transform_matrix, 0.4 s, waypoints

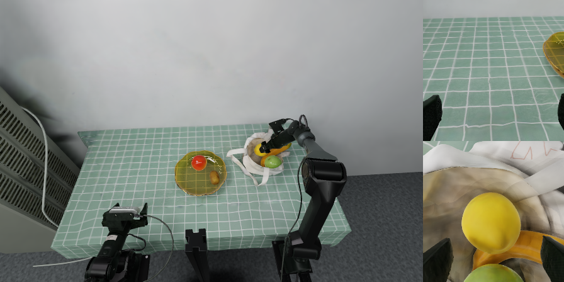R 444 -299 101, 32 26 -91, 41 -90 -11, 76. L 173 285 143, 91 -8 -40, -7 -100 3, 100. Camera -127 5 889, 62 -3 -78, -6 -100 0
right matrix: 0.853 0.413 0.320 0.444 0.342 -0.904 0.256 -0.299 0.395 -0.109 -0.912 0.101; gripper: 0.076
left matrix: 0.400 -0.073 0.913 0.173 -0.004 -0.997 -0.077 0.285 0.916 0.027 -0.399 0.143; gripper: 0.100

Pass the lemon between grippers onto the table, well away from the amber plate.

right matrix: 0.856 0.407 0.319 0.461 0.332 -0.905 0.266 -0.282 0.397 -0.122 -0.910 0.059; gripper: 0.075
left matrix: 0.400 -0.073 0.914 0.173 -0.004 -0.997 -0.078 0.285 0.917 0.027 -0.399 0.143
